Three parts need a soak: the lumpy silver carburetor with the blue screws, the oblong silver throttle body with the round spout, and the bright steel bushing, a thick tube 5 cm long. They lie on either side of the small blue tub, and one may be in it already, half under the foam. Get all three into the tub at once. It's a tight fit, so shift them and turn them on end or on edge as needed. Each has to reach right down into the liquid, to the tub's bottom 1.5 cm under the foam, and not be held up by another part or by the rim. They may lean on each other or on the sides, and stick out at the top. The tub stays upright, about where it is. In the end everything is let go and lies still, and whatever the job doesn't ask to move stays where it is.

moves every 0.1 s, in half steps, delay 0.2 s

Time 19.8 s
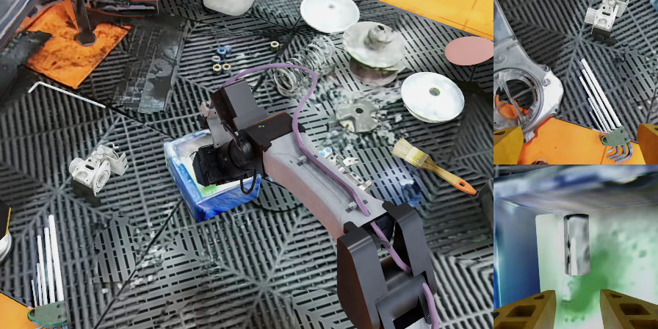C557 R499698374462587532588523542031 L421660332511585552599498483080

R554370403535482495512 L565558629539526494494
R552384401541482494519 L566558627539528494492
R542384402545480492513 L568558625539530494494
R538384401549478493519 L554540600533524495500
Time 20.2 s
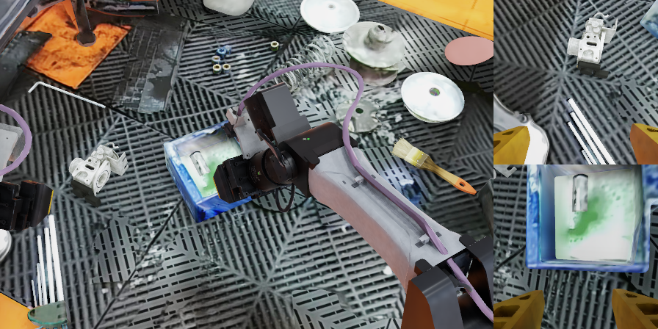C557 R510683357462586534586519548050 L429674349519579559596497472070

R538384403549478493512 L541524574527518495500
R528404442542486498507 L526500543520512496500
R516424481532492501500 L518490526516508498500
R507446511524498502500 L513494513510506499500
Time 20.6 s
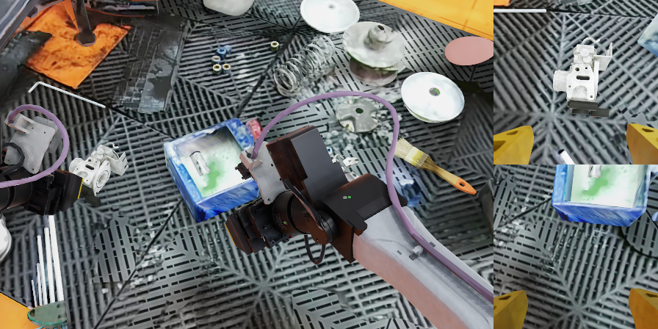C557 R516673338462583540580508559070 L436684362527572564593498463066

R503462514518500502500 L511500507506506499500
R503462514518500502500 L512504503504506498500
R503462512518500504500 L512504503502506498500
R501460512518500504500 L512506501
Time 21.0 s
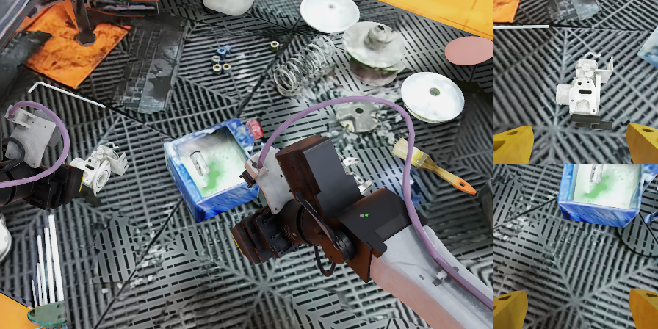C557 R517670336462582544579504561070 L436682364527569567593500463066

R501462512516500504500 L510506501
R501460512516500504500 L510506501
R501460512516500504500 L510506501
R501460512516500504500 L510506501
R501460512516500506500 L510506501
R501460512516500506500 L510506501
R501460512516500506500 L508506501
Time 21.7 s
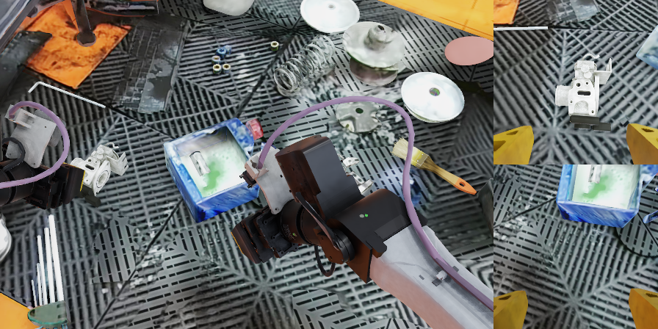C557 R517670336462582544579503561070 L437682364528568568592500462066

R501460512516500506500 L504506500
R501460512516500504500
R501462510516500504500
R501464508514502503500
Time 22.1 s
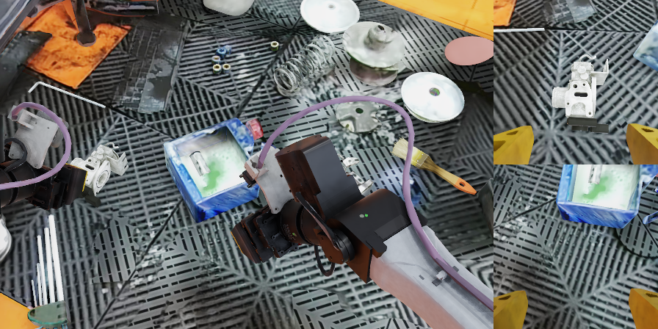C557 R517670336462581544579503561070 L438682364529568567592500460066

R501464506512502505500
R502466504512500505500
R502466504510500505500
R502466504510500505500
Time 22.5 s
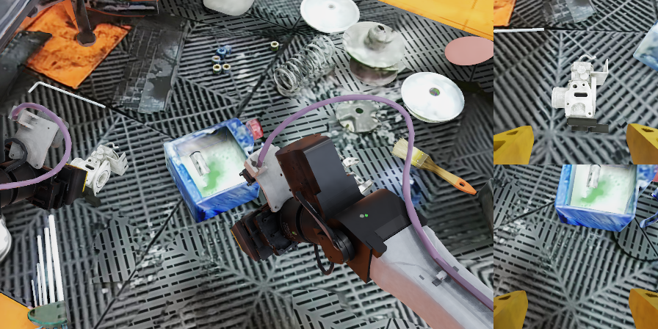C557 R517669337462581546579502561070 L438683364530568567592500460066

R502468502510500505500
R502468502510500505500
R502468502510502505500
R502468502510502505500
R502468502510500505500
R502468502510500505500
R502468502510500505500
R502468502510500505500
R502468502510502505500
R502472502508502505500
R502482504506502503500
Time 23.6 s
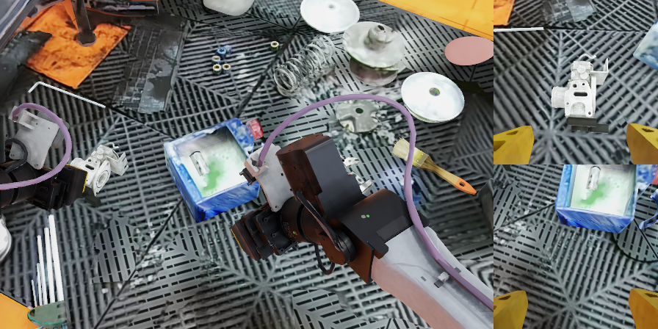C557 R517668337462580547579502562070 L438683364530568567592499460066

R502492504
R502494504
R502496504
R500494504
R502496504
R502496502
R500496502
R500496502 L504528504504504498500
R500496502 L505558509508506497500
R500496502 L507572509508508497500
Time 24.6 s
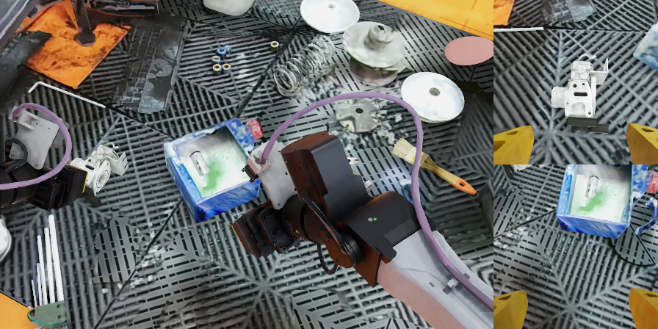C557 R517666337461578549579501562070 L438683365530568567592500460066

R500496502 L506568517510508497500
R500496502 L505540527517508496500
L505522531519506496500
L505512527517504496500
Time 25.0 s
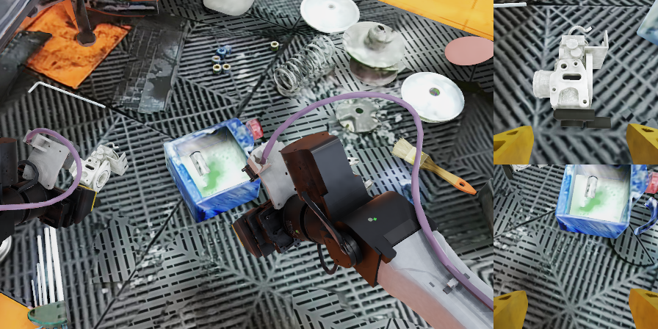C557 R517665337461578549579501561070 L439697364533568565590498457066

L504510522512504497500
L502510520510502499500
L500510518508502499500
L501510514
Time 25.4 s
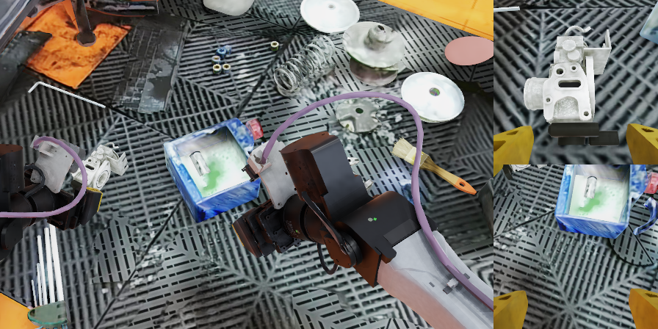C557 R518665337461578549579501561070 L441702367536564568589499454066

L501510512
L501510512
L501512512
L499508510
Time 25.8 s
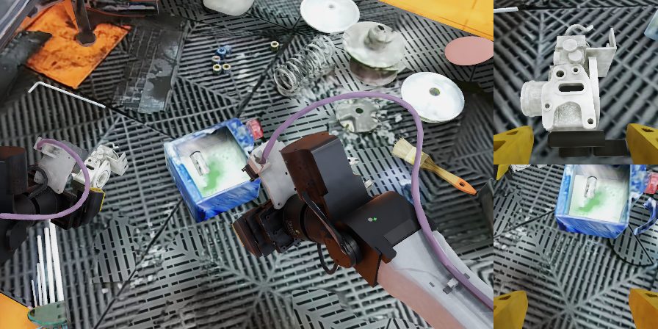C557 R518665337461578549579501561070 L441704368537562569589499453066

L499502508
L499496508
L499494508
L499494506
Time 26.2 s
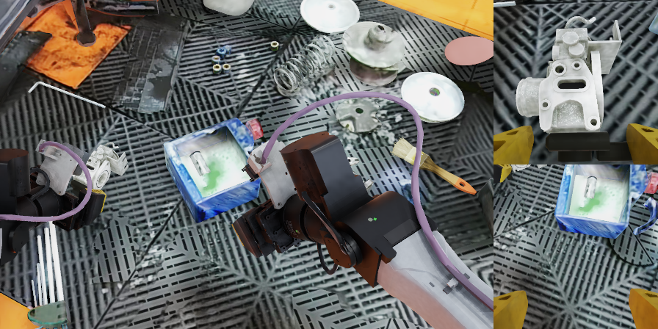C557 R518665337461578549579501561070 L441706369537562569589499453066

L499496506
L499496506
L499496506
L499496506
L499496506
L499496506
L499496506
L499494506
L499494506
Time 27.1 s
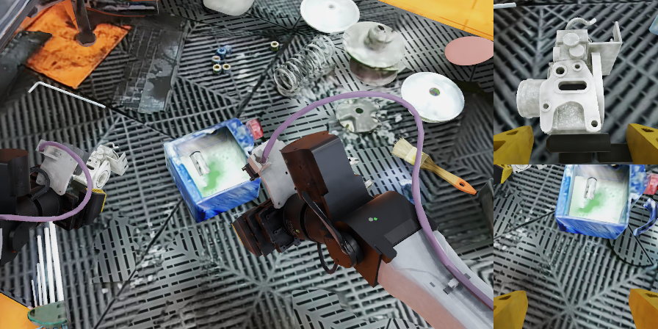C557 R517665337461578550579501561070 L441706369537562569589499453066

L499492506
L499492506
L499494506
L499494506
L499494506
L499494506
L499492506502500498460
L500492504502500500460
L500494504502500500460
L500496502502500500460
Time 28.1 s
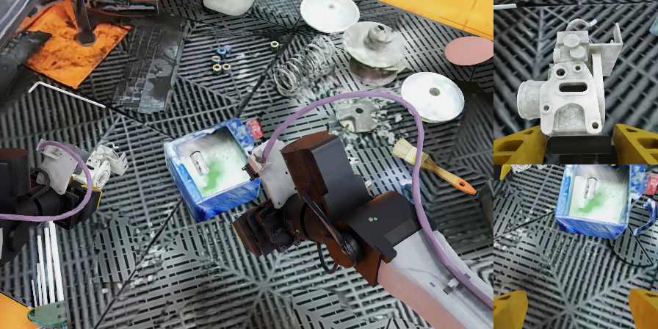C557 R517665337461578550579501561070 L441706369537562569588499453044

L500494502502500500460
L500496502502500500460
L500496502
L500496502
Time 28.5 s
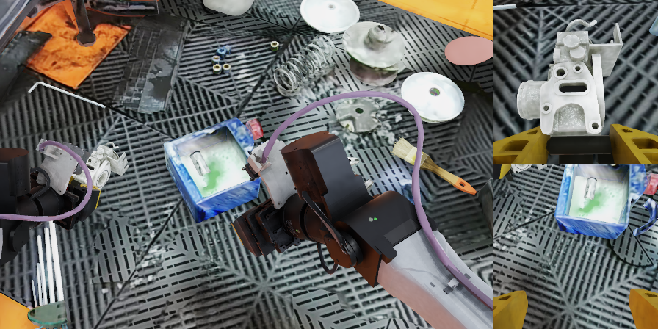C557 R517665337461578550579501561070 L441706369537562569588500453042

L500496502
L500496502
L500496502
L500496502
L500496502
L500496502
L500496502
L500496502
L500496502
L500496502
L500496502
L496462496490490495490
L493428491477480492490
L492402483465472486490
L492382477461466486490
L501382474465464484490
L507394469465464484490
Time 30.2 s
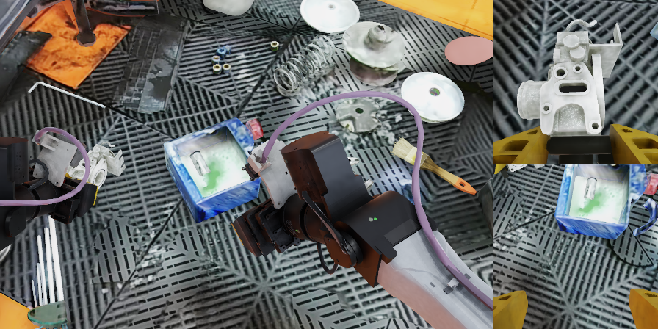C557 R517665337461578550579501561070 L440702368534570563591492461042

L516420459462464482490
L519438452457462484490
L521448450457460484490
L525450450459460484490
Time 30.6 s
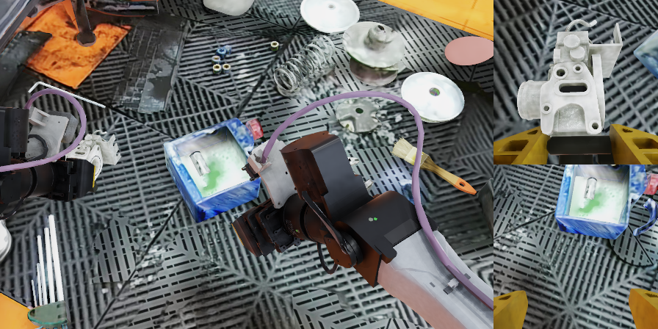C557 R517665337461578550579501561070 L442690365530578555595480477042

L525452452461460484490
L525456452459460484490
L525462452459460486490
L525470452457460486490
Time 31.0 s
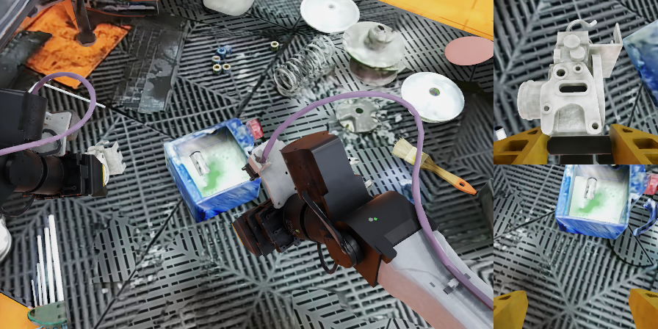C557 R517665337461578550579501561070 L447686359528586543595470498042

L525480448453460487490
L524486444451460487490
L526484442449460487490
L528482440449460485490
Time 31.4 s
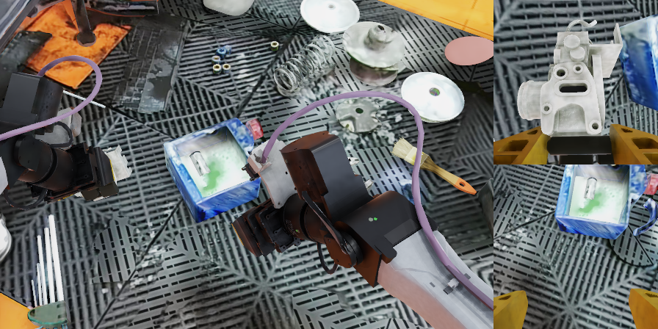C557 R517665337461578550579501561070 L452682355528591532592465520042

L528480440449462483490
L528482439449462483490
L526486436447462483490
L526490436447462485490
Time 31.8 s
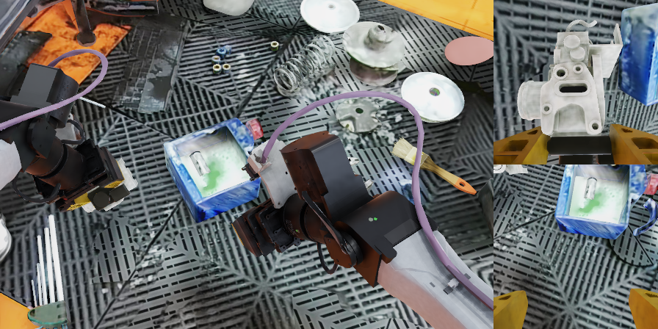C557 R517665337461578550579501561070 L456680351530594519584465542042

L526492436445462484490
L524494436445462484490
L524494436443464482490
L522494436443464482490
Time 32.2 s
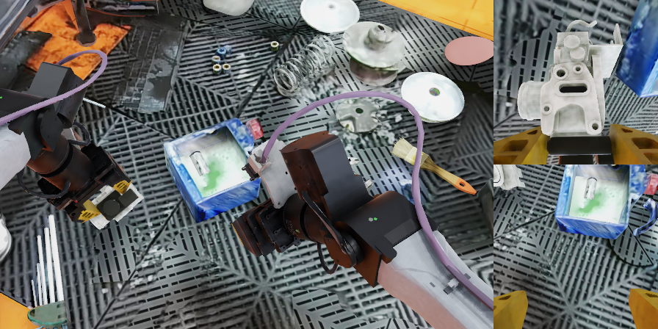C557 R517665337461578550579501561070 L460680346535594506573469561042

L524494436443464482490
L522492438443462482490
L522490438443464482490
L520488440445466484490
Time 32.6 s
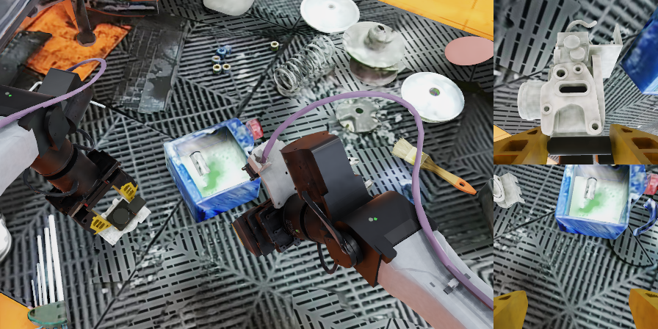C557 R517665337461578550579501561070 L464682342542591495560477577042

L516490441449470485490
L512494445453476487490
L509500447455478489490
L505504450459482492490
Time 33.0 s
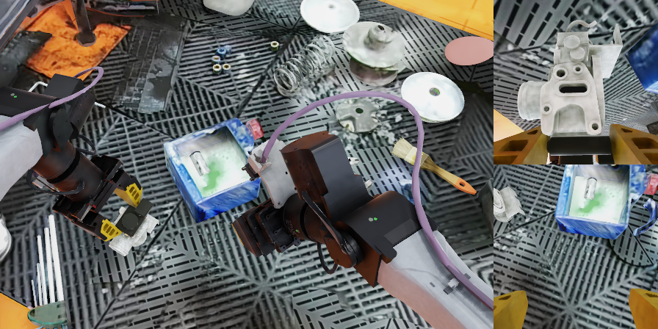C557 R517665337461578550579501561070 L467682340549586488548485586042

L501510452461484492490
L498504456466488495490
L498498460470490495490
L498492464474492495490
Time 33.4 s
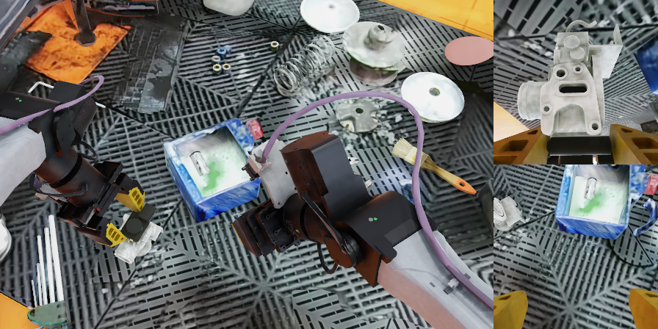C557 R517665337461578550579501561070 L468685338552584484543491590042

L496490463476492496490
L496490463476492496490
L496490463474492495490
L496488461474492495490
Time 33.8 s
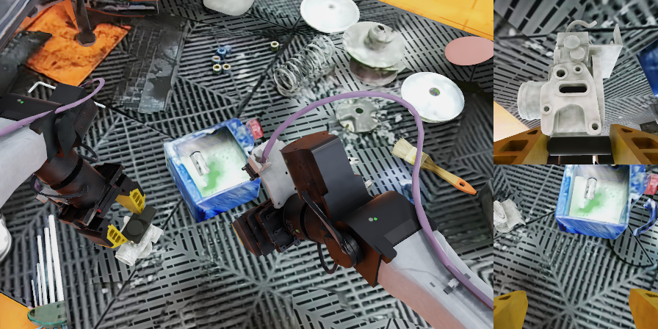C557 R517665337461578550579501561070 L468685338552584483542491590042

L496488461474492495490
L496488461476494496490
L496488461476494496490
L496488461476494496490
L496488461476494496490
L496488461476494496490
L496490463476494498490
L495490465478496498490
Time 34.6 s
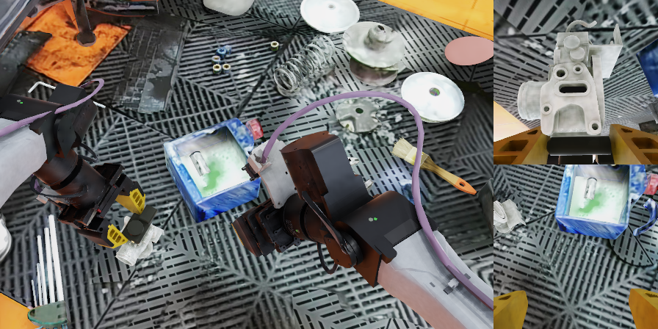C557 R517665337461578550579501561070 L468685338553583483542492591042

L497492472484496500490
L496494476486498501490
L496494478488498501490
L496494480490498501490
